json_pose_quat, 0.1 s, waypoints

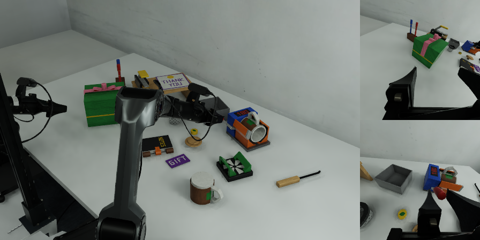R 522 -127 102, 86 -22 -47, -15 -97 18, 39. L 171 293 119, 91 -3 -42, 7 -97 22, 100. Camera -274 -748 738, 60 59 -54, 70 -71 -1
{"right": {"position": [0.522, -0.127, 0.102], "rotation": [0.116, 0.856, -0.018, 0.503], "gripper": 0.039}, "left": {"position": [0.171, 0.293, 0.119], "rotation": [0.074, 0.836, 0.090, 0.536], "gripper": 0.100}}

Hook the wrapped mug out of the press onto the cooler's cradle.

{"right": {"position": [0.499, -0.124, 0.109], "rotation": [0.118, 0.855, -0.017, 0.504], "gripper": 0.040}}
